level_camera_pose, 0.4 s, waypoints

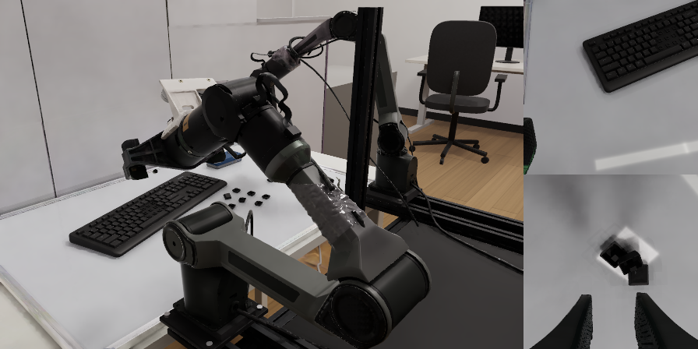R 29 403 1150, 12 99 2, -4 -1 100, 24. L -153 227 631, -56 55 62, 76 5 64, 100. Camera 480, 0 36 93, 100 0 0
R507601537512599502496499600024 L462557408444555562576505564100

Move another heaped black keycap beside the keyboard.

R510603543511599504492497600024 L462557408444555562576504564100
